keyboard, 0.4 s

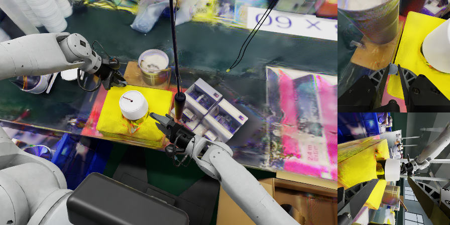R -52 655 237, -78 19 60, -15 -98 12, 81. L -199 715 435, 46 88 6, 13 0 -99, 25. Camera 818, 0 93 38, 100 0 0

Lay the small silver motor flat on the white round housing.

R> d6 r5 s5 z2 L> f1 s1 x25
